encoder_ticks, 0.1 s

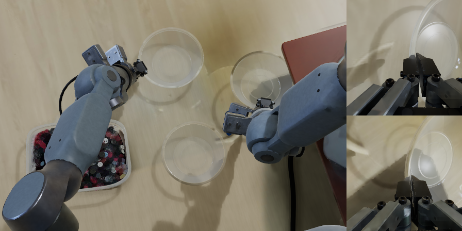R joints 19 68 -123 94 97 -22 43, 421 -240 89, 41 -22 -89, 78 -42 47, 2. L joints 17 -80 41 -33 -106 29 -13, 619 5 46, 33 -41 -85, 15 -86 48, 3. Camera 110 79 1428, 26 -8 -96, -29 -96 0
2261,2827,647,3120,3156,1802,2542,2,2237,1136,2520,1670,840,2373,1904,3

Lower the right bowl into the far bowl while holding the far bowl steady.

2297,2846,636,3136,3110,1793,2511,0,2237,1136,2520,1670,839,2373,1904,0
